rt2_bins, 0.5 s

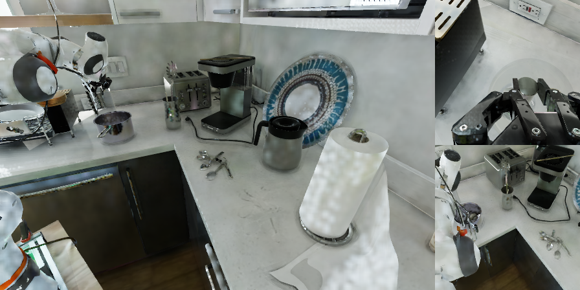R 551 661 173, 2 57 -82, 100 -1 2, 32. Camera 147 -557 527, 63 57 -53, 66 -75 -1

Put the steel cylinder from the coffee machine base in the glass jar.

0 128 128 128 128 128 128 116
